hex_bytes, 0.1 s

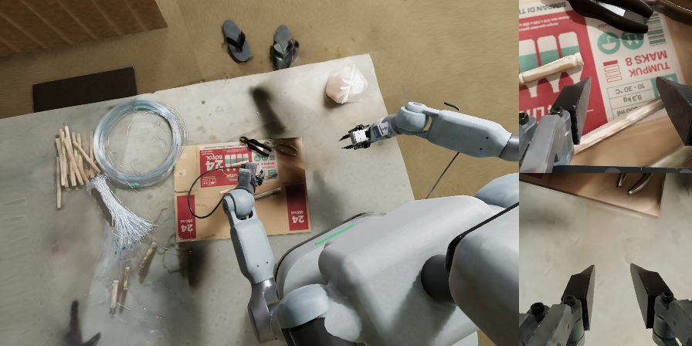R 337 1115 302, -52 86 -5, -32 -14 94, 31. L -19 1163 202, 17 84 52, 98 -10 -15, 52. Camera 1262, 0 99 16, 100 0 0

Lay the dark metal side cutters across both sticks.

800800800800800800AEA80E8258208068197A46F4
